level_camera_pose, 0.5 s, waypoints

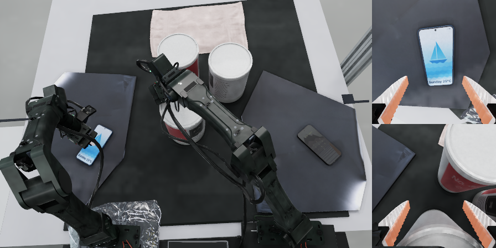R -118 772 456, -24 82 52, 89 -3 46, 90. L -440 859 311, -1 100 0, 83 1 -56, 90. Camera 957, -7 92 38, 100 8 0
R470693364476582552589497546090 L390715328499600500583501444090

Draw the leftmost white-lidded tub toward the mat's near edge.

R481699344485592535589497545090
